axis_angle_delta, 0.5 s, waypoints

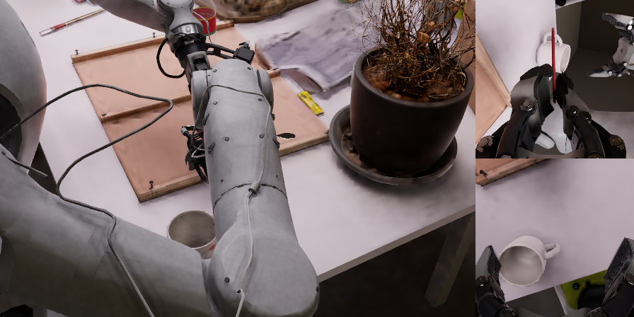R 390 -6 170, 17 43 -89, 94 -34 1, 120. L 438 158 159, -7 -90 -44, -3 -43 90, 3. Camera 79 -659 842, 33 66 -67, 89 -45 0

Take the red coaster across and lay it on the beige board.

right position: -5.9 -3.3 -0.8; rotation: 0.35 -0.17 -0.92 13.8; gripper: 12.0
left position: -1.1 8.7 -6.8; rotation: 0.50 0.01 0.87 14.5; gripper: 0.0
